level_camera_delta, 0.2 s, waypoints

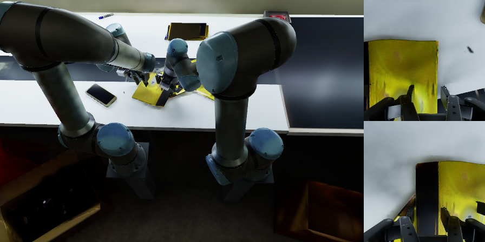R -86 941 697, -21 97 9, -90 -23 37, 48. L -218 951 751, 21 97 -9, -90 23 37, 48. Camera 970, -1 87 49, 100 2 0

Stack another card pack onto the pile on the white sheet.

R498501500500500500499 L503500498500500500499
